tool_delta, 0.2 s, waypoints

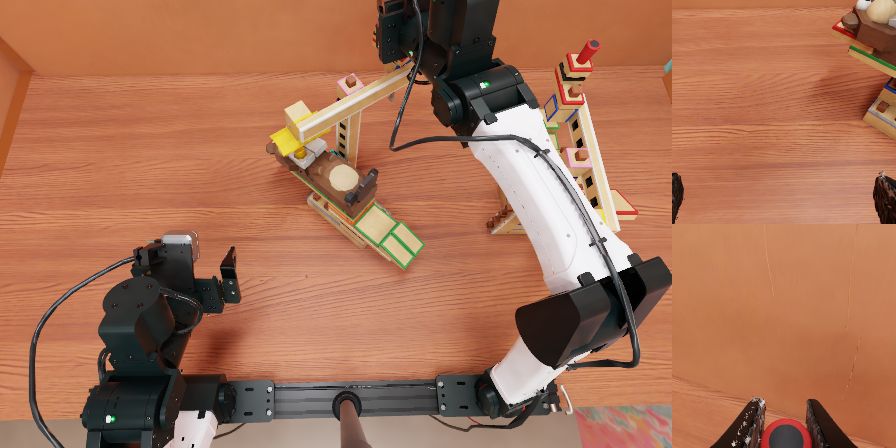R 78 418 491, -34 27 90, 93 -1 36, 17. L -210 581 160, 3 52 85, 100 -1 -2, 96. Camera 796, 0 94 34, 100 0 0

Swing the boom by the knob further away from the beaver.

R498503498501498500497 L500500500499501500501
